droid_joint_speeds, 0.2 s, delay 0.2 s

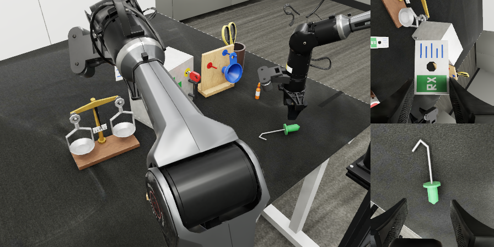R joints 24 85 -54 -7 62 -24, 248 -256 101, 0 -6 -100, 73 -68 4, 58. L joints -11 80 -87 -19 59 -68, 359 168 360, 57 -45 -69, 59 -36 72, 43. Camera -143 470 685, 59 -50 -64, -65 -76 -1

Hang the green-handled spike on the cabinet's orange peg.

[-0.04, 0.09, 0.04, -0.02, -0.07, -0.09, 0.45, 0.00, 0.00, 0.00, 0.00, 0.00, 0.00, 0.64]
